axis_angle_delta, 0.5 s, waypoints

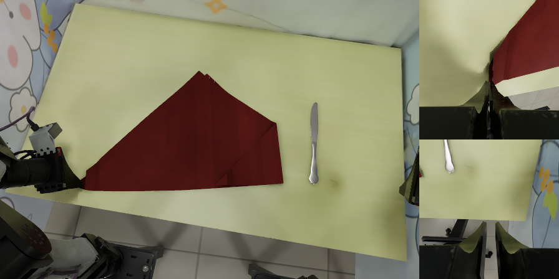R 246 -354 220, 40 2 -92, 5 -100 0, 11. L 166 349 27, 33 -33 -88, 21 -89 41, 1. Camera 88 -3 802, 30 6 -95, 18 -98 0

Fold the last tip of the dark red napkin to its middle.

right position: 0.0 0.0 0.0; rotation: -0.06 -0.83 0.56 0.1; gripper: 1.1
left position: 1.2 1.2 0.0; rotation: 0.82 0.19 -0.54 3.8; gripper: 0.0
